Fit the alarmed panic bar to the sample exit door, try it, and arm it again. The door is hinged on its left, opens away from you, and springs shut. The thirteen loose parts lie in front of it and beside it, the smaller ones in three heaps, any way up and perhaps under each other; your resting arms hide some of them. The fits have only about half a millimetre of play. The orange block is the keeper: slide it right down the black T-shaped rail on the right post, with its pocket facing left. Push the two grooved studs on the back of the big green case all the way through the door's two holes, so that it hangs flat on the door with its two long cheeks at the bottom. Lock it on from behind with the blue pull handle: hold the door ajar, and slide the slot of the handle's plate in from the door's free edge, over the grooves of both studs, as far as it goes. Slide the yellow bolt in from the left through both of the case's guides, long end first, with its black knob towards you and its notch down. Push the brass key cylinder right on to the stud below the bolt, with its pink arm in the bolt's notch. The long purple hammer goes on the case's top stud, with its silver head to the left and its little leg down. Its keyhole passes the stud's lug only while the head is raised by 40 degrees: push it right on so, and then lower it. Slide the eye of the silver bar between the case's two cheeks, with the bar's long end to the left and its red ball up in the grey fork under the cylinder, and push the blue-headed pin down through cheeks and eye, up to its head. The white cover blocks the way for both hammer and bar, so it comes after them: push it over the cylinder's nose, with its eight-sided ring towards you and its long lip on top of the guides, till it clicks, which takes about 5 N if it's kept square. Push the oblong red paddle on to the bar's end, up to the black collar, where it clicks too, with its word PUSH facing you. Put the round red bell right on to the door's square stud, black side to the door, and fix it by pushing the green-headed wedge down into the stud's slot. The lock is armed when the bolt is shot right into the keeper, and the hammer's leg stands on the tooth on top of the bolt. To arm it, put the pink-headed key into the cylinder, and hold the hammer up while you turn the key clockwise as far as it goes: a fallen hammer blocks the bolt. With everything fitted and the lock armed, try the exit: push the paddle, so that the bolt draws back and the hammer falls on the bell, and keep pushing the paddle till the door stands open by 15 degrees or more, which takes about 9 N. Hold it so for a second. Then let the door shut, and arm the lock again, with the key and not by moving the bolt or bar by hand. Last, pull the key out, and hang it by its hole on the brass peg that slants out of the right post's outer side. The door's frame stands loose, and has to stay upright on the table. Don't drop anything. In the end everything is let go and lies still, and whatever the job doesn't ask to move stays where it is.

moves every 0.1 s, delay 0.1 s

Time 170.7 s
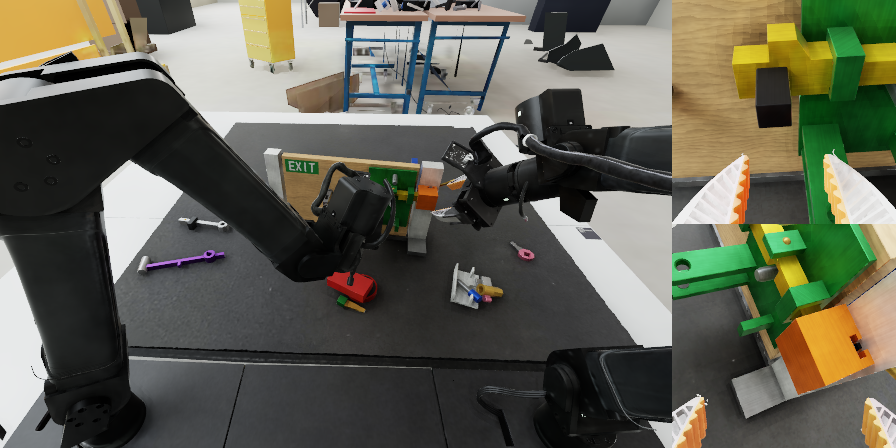C541 R553582357460569560548459578064 L510588366519535592597504478029

R543558446487478464500 L453492461477519515500
R543557447485477464500 L442486457472523515500
R541555446483477466500 L436483455470525515500
R533545451483480473500 L438478455472526513500
R524537457485483480500 L443476455475526511500
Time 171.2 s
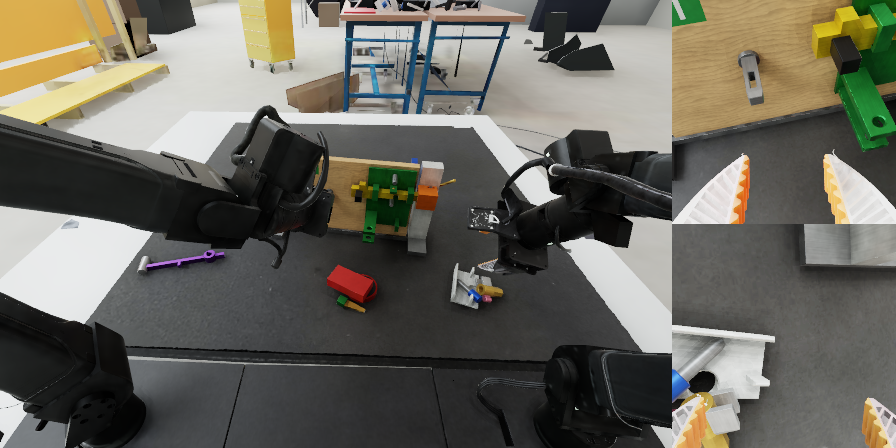C541 R568596344479586547516456588064 L491576356530554579592505462029

R514527467488489488500 L456468467482522506500
R507521474490494494500 L467459478489518501500
R501516480492497498500 L480463488496512499500
R499514482492498499500 L489468496501507498500
R498514483492499500500 L498478495502506498500
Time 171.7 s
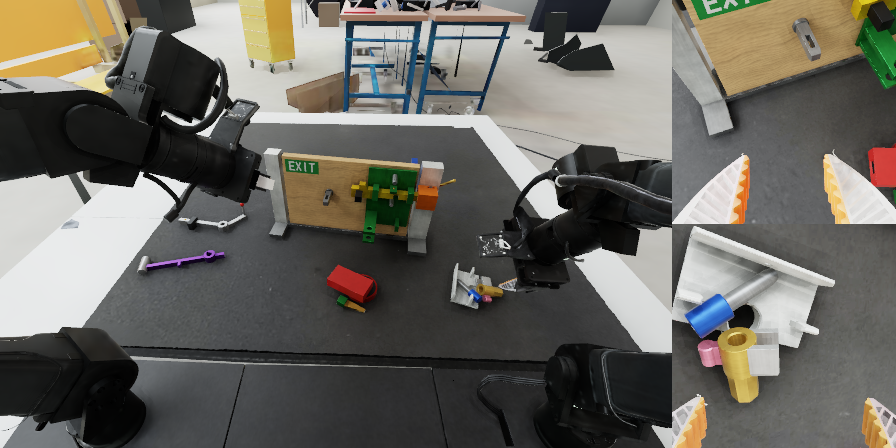C541 R574601340487590541501459591064 L473563352537565566587502450029

R498514483492499500500 L501482495502505498500
R498512485493499500500 L502483495502504498500
R499508490495500500500 L502482496503504498500
R499504494 L502482496503504498500
R499502498 L503482496503504497500
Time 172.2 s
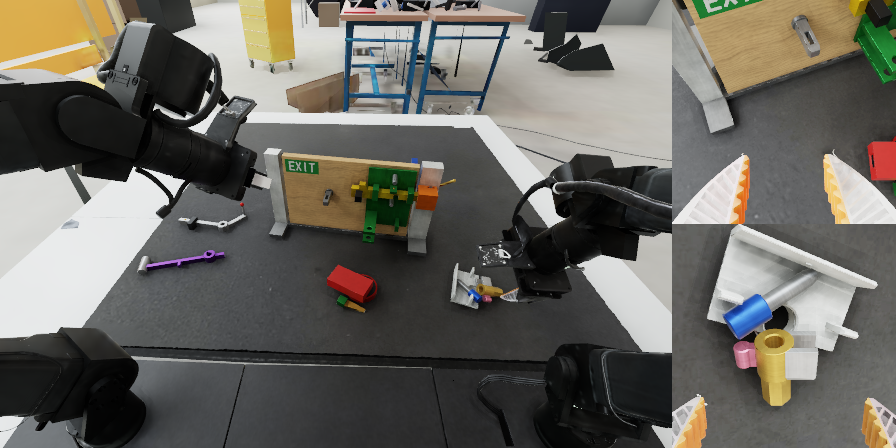C541 R574604336487593536500464593064 L472563352537566565586502449029

L502484497503503497500
L501490498
L500497499
hold
hold
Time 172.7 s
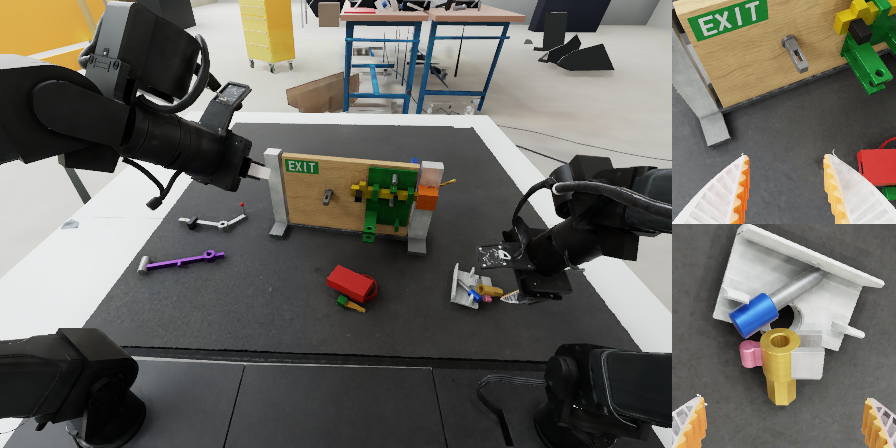C541 R574604335487593535500465594064 L473558351541563566584501446029

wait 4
R500502506503500500500
R501504511505500500500
R500510513505500500500
R500512518506500500500
R499512519506500500500
